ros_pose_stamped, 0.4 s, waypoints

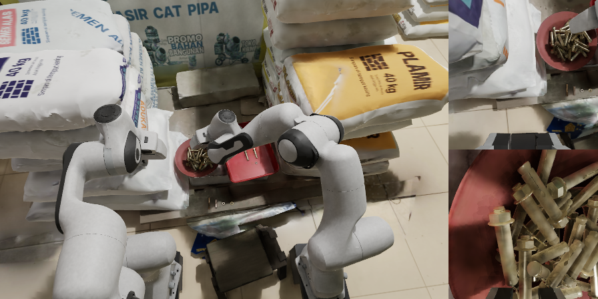R 529 107 163, 10 32 -94, -33 90 28, 18. L 302 322 473, 5 0 -100, -3 -100 0, 17. Camera -152 43 1302, 50 -1 -87, -5 -100 -2
right_pose: {position: {x: 0.5291, y: 0.1067, z: 0.1633}, orientation: {x: -0.157, y: 0.972, z: 0.155, w: 0.075}}
right_gripper: {position: 0.0176}
left_pose: {position: {x: 0.3018, y: 0.3215, z: 0.4728}, orientation: {x: 0.999, y: -0.017, z: 0.027, w: 0.000}}
left_gripper: {position: 0.0173}

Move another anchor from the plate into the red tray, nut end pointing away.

right_pose: {position: {x: 0.5311, y: 0.1097, z: 0.1564}, orientation: {x: -0.159, y: 0.972, z: 0.155, w: 0.076}}
right_gripper: {position: 0.0124}
left_pose: {position: {x: 0.3020, y: 0.3216, z: 0.4729}, orientation: {x: 0.999, y: -0.016, z: 0.028, w: 0.000}}
left_gripper: {position: 0.0180}
